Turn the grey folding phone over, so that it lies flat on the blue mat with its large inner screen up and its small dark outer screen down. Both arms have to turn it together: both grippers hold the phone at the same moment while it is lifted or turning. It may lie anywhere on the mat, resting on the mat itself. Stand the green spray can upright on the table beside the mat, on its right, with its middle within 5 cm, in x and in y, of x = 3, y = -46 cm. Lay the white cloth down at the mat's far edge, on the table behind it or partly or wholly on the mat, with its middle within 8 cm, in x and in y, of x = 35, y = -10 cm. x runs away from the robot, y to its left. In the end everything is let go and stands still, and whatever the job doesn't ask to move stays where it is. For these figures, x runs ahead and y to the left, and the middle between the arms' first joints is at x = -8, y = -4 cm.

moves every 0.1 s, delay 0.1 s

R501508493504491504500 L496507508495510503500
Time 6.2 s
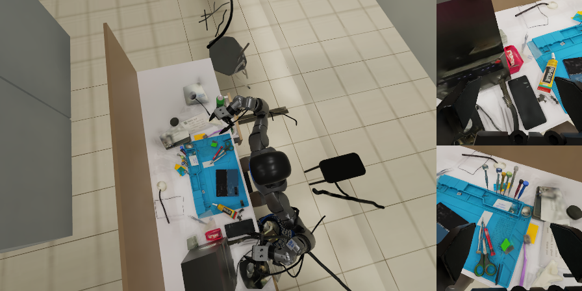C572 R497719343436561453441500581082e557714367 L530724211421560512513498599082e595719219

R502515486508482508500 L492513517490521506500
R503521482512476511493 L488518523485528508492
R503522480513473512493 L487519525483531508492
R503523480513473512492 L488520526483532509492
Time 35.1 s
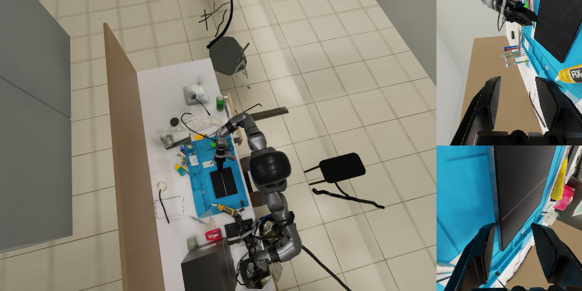C572 R503772299494564423515425436039e534730360 L522743243453520586506598480038e579721211

R495504512504501501500 Le499489498
R496505510504501501500
R497505508503501501500
R498506508504501501500
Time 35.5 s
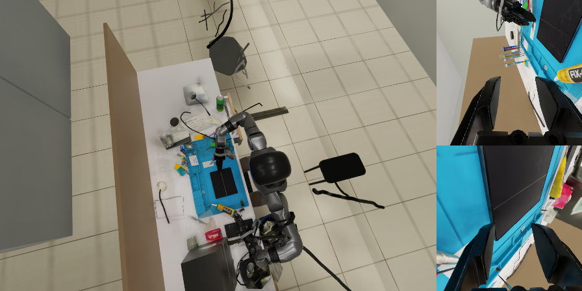C572 R502771300495564423515424436039e534729361 L522743243453521586506598480038e579718210

R497506507505501501500
R497506507505501501500
R497506506504501501500
R498505504503501501500
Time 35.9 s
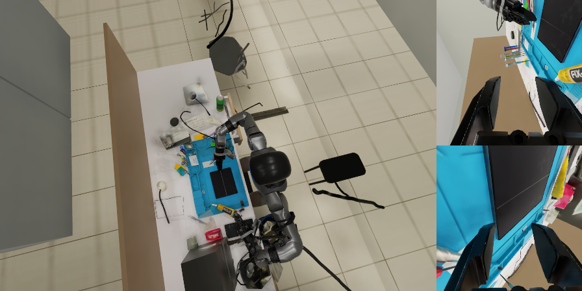C572 R502772301494565424515425435039e534729361 L522743243453520586506598480038e579718210

R499504504
R499502502
hold
hold
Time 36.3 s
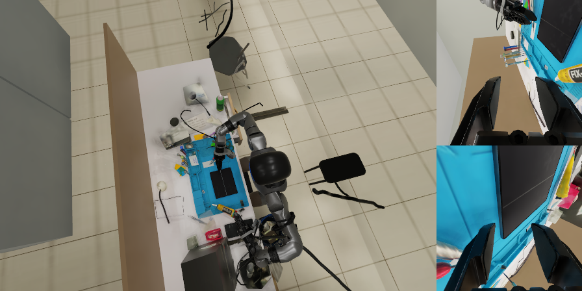C572 R501773302493566426515427433039e535728362 L522743243453520586506598480038e579718210

hold
R499485505
R497470511
R495462511494511492500
R492463508489522485500
R487466509486530481508
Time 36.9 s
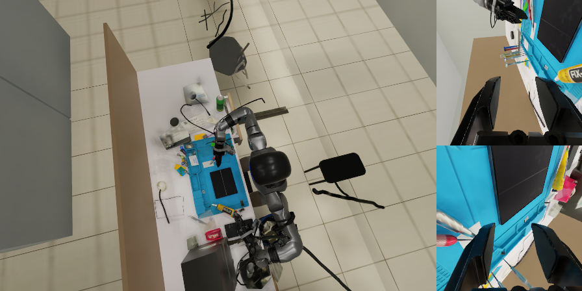C572 R500765307491567426507427432039e536721364 L522743243453521586506598480038e579718210

R483467512486532481508
R482471516486532482508
R481473519486532482505
R481476522487532483506
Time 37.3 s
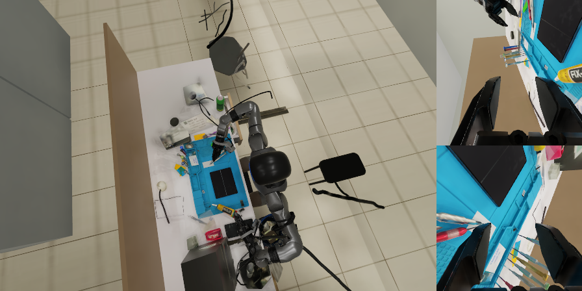C572 R497757313477561424464423448049e542713367 L522743243453521586506598480038e579718210

R481478525487532483505
R483481527487532483506
R484483529487533483505
R486486530487533482506
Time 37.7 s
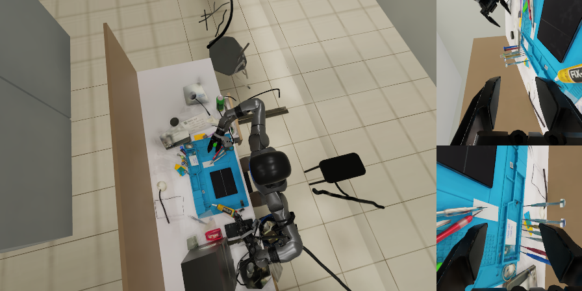C572 R493752322462559429431430479057e548707368 L522743243453521586506598480038e579718210

R487489531488533482505
R489492533488533482506
R491494534488533482500
R494496534488533481506
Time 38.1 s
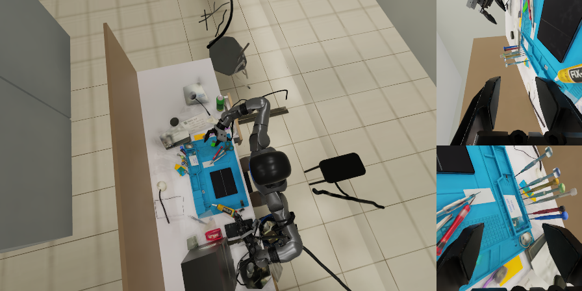C572 R490750333449561439416448518065e554704367 L522743243453521586506598480038e579718210

R495498534488533481505
R497500535488533481507
R498502536488533481505
R500504536488533480506
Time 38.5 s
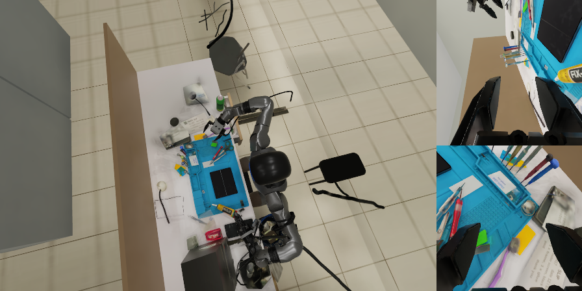C572 R490750344443567452421473555073e557701367 L522743243453521586506598480038e579718210

R501505537488533480500
R502506538490535482500
R502507538492536485500
R504509538495538489500
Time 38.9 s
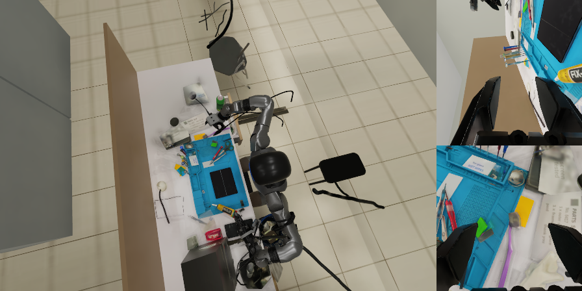C572 R490752354443574465445498584077e557699366 L522743243453521586506598480038e579718210

R505510537498540492500
R507512537500541493500
R508513535500540494500
R509516533499540493500
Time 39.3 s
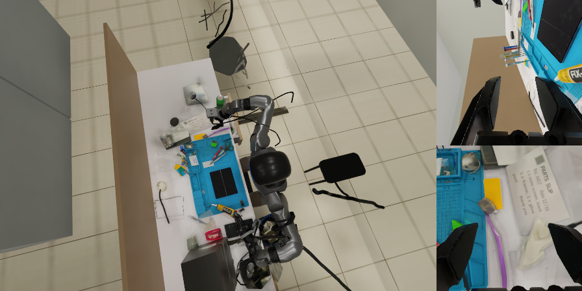C572 R491755365440579488483503599077e557699366 L522743243453521586506598480038e579718210

R512520533499540493500e499519502
R513523532499541492500e496524503
R515527529499541492500
R515521520500527492500
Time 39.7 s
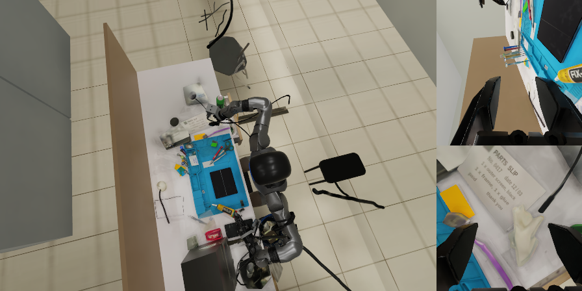C572 R491759374444582514529504596077e556705367 L522743243453521586506598480038e579718210

R513514511500513494500
R510506507502503495500
R505502505501502498500
R504501504
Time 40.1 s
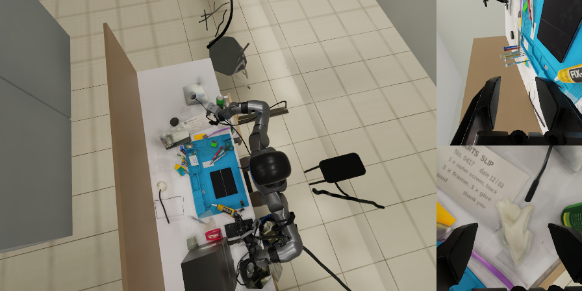C572 R493764378453585525550502587077e555713367 L522743243453521586506598480038e579718210

R503501504
R502500503
R501500502
hold
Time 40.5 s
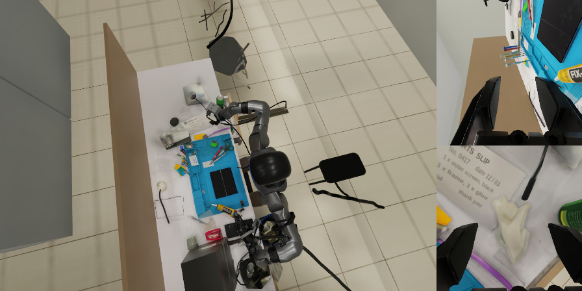C572 R494765379455585526551501586077e556713367 L522743243453521586506598480038e579718210

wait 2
R498511501
R497521502
R497526503501499500500
R500523504e498523496
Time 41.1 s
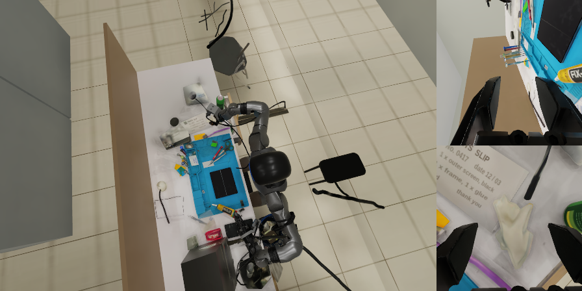C572 R493769379454585525551502586077e555716367 L522743243453521586506598480038e579718210

R500519503e499523495
R501516502
R500512503502498498500
R500511501
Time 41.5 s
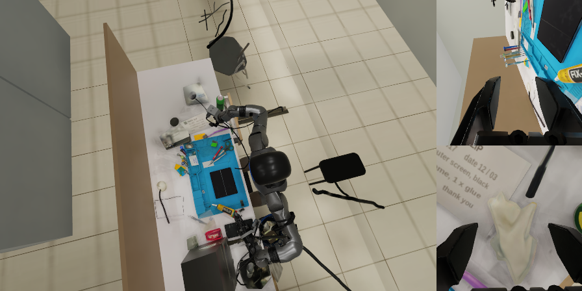C572 R493775380454585526551502586077e554722365 L522743243453521586506598480038e579718210

R500509501
R499507500e499510497
R499507500e499511496
R499507500
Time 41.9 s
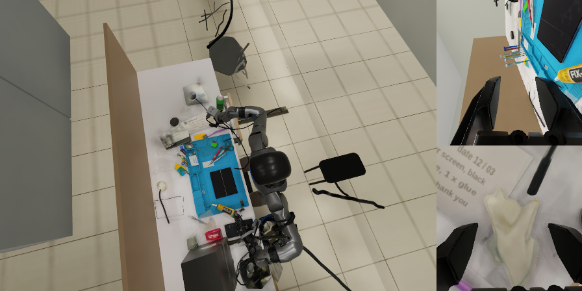C572 R492778380455586525551502586077e553724365 L522743243453521586506598480038e579718210

R499505501
R501505500501499498494
R503504499501499498494
R504504499501499498488
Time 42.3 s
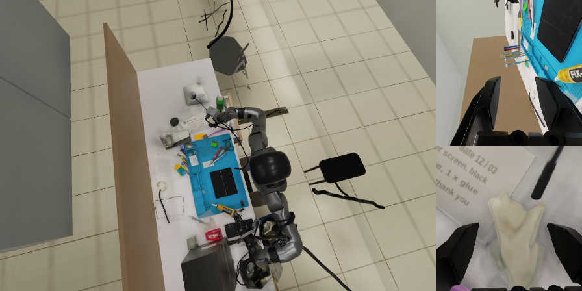C572 R491778380453585525551503586075e553726364 L522743243453521586506598480038e579718210

R504504500501499498488
R504504500501499498488
R504504500501499498488
R504503500501499498488
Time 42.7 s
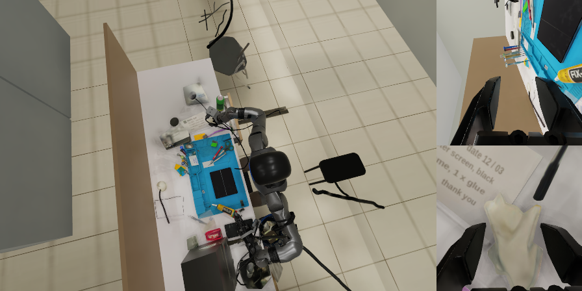C572 R491779380452584525550503587059e553726364 L522743243453521586506598480038e579718210

R504503500501500498488
R504503501500500498488
R504503501500500498494
R504503501500500498494
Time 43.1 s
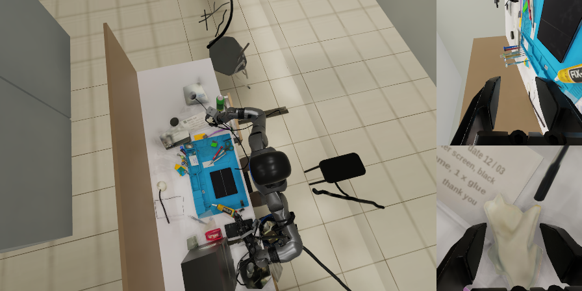C572 R490778380452584525550502587058e553726364 L522743243453521586506598480038e579718210

R503502500500500498494
R503502500500500499504
R503502499
R502502499
R503502500
R503503501
R503503500
R503502500
R503502499
R503502500
R503502500
R503503501
R503503500
R496481491503496505500
R489460482506492511500
R479447466506489518500
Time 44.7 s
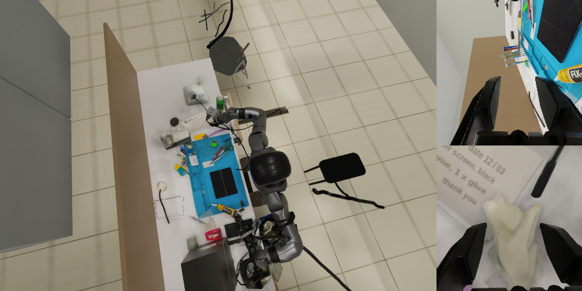C572 R493777379453584527548498588058e554726364 L522743243453521586506598480038e579718210

R466440453505488524500
R469447444506488524500
R474453441506488523500e497518493
R477459436504484519500e489516495
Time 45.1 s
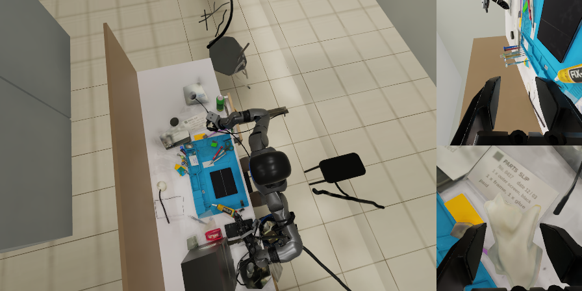C572 R486762365434570526536499593058e557726363 L522743243453521586506598480038e579718210

R480464435502481514500
R484471433501478508500
R486475430498477506500
R489480429498477504500
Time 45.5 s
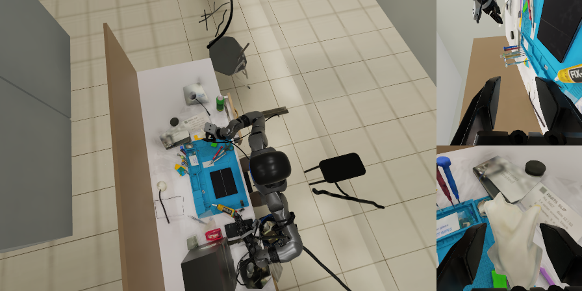C572 R480752346421559516519499598058e552730363 L522743243453521586506598480038e579718210

R491484429497477503500
R492489429498477502500
R493493429498477502500
R494497429498476502500
